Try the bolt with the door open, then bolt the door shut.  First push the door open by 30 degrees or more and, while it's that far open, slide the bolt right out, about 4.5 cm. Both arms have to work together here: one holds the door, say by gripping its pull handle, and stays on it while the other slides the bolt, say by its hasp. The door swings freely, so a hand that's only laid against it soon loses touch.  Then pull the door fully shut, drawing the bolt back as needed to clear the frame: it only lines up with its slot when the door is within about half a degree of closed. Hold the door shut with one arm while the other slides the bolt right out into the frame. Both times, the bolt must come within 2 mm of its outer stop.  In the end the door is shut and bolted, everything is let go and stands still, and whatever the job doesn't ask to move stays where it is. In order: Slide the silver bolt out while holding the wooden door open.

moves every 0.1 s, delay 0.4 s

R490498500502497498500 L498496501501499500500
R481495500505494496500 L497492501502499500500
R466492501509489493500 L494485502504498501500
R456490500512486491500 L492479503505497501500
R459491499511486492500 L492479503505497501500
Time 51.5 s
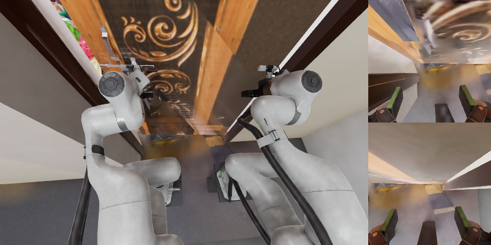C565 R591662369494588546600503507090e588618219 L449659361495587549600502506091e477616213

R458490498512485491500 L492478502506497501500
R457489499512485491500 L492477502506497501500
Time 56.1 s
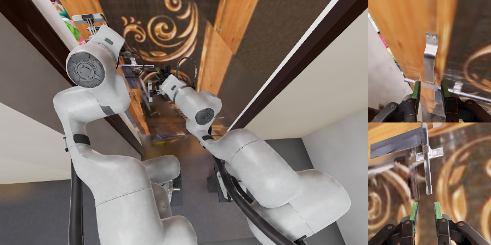C565 R473635380447530579502407536030e566600246 L429608379475555580595500530037e482608222

R493497504 L499496503
R494497504 L499497502
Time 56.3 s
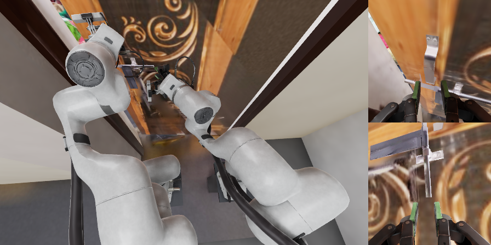C565 R471635380446529579501406535030e566599246 L429608380475555580595500531037e482608222

R494497504 L499497502
R495498503 L499497502
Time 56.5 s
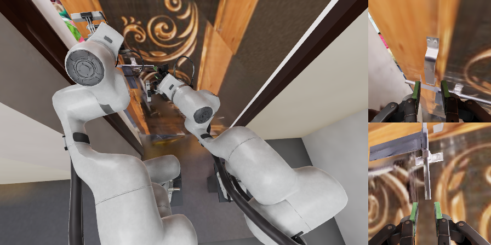C565 R471634381446529579501406535030e565599247 L428608380475555580595500531037e482608222

R496499503 L499498501
R497500501
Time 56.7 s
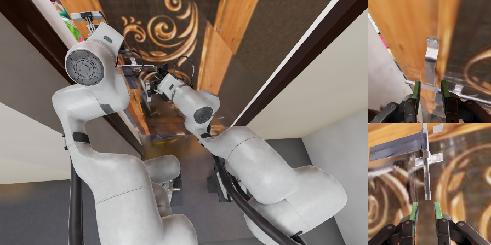C565 R471634381445529579500406534030e565599247 L428607380475555580595500531037e482608223

hold
hold
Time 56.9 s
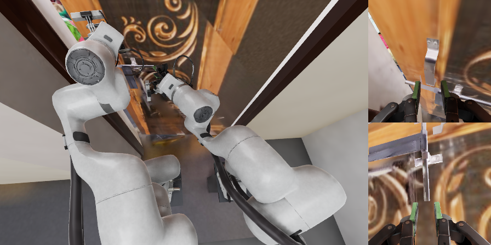C565 R470634381445528578500406534030e565599248 L428607380474555579595500532037e482607223

hold
hold
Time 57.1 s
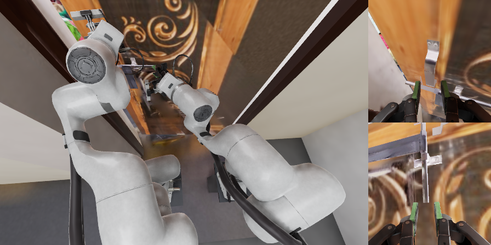C565 R469634382444528578500406534030e564599249 L428607381473555579595500532037e483607223

hold
R494504508 L497508508
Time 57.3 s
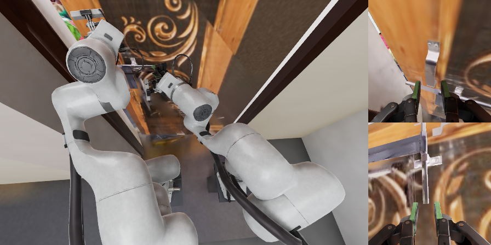C565 R469634382444528578499406534030e564598249 L428607381473555579595500532037e483607223

R486508517 L493515518
R483509522 L491518522
R483507524 L491518524
R487504519 L492514519
